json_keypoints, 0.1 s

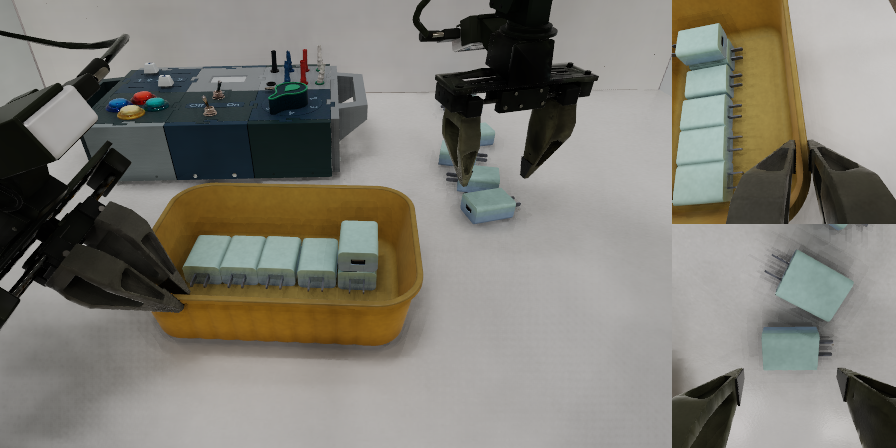R 331 -172 59, -1 -1 -100, 25 -97 0, 67. L 143 124 59, -2 -72 -69, -98 16 -13, 7. Camera -101 -9 310, 80 2 -60, 1 -100 -2
{"right": {"points": [332.4, -170.8, 179.4, 319.7, -129.8, 59.2, 341.6, -213.8, 59.6]}, "left": {"points": [146.0, 210.8, 141.7, 130.3, 126.3, 57.0, 156.2, 122.1, 60.4]}}

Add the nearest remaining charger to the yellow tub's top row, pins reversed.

{"right": {"points": [334.3, -170.3, 181.2, 322.3, -128.4, 61.1, 344.9, -213.7, 61.4]}, "left": {"points": [146.1, 210.8, 141.7, 133.4, 125.8, 57.4, 153.0, 122.7, 59.9]}}
